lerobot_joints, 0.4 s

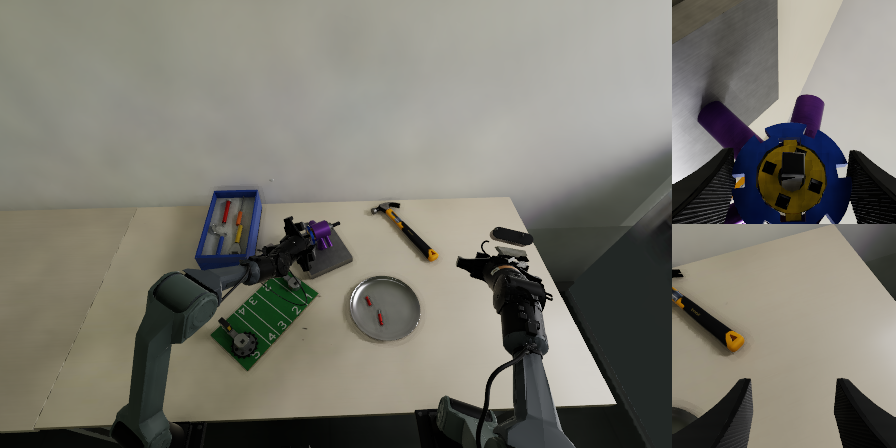R joints -20 60 -45 0 31 0, 288 -420 265, 71 -28 -65, -37 -93 -1, 47. L joints -33 127 -78 -32 -17 -94, 504 6 112, 79 -35 -49, 60 29 75, 62. Camera -111 -55 895, 64 -2 -77, -4 -100 0
{"right_j1.pos": -20.2, "right_j2.pos": 60.4, "right_j3.pos": -44.8, "right_j4.pos": -0.4, "right_j5.pos": 30.5, "right_j6.pos": 0.5, "right_grip.pos": 47, "left_j1.pos": -33.4, "left_j2.pos": 127.4, "left_j3.pos": -77.9, "left_j4.pos": -32.3, "left_j5.pos": -17.0, "left_j6.pos": -94.1, "left_grip.pos": 63}

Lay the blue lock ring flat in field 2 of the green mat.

{"right_j1.pos": -20.2, "right_j2.pos": 60.4, "right_j3.pos": -44.8, "right_j4.pos": -0.4, "right_j5.pos": 30.5, "right_j6.pos": 0.5, "right_grip.pos": 47, "left_j1.pos": -32.3, "left_j2.pos": 125.2, "left_j3.pos": -73.4, "left_j4.pos": -25.8, "left_j5.pos": -19.3, "left_j6.pos": -99.3, "left_grip.pos": 21}
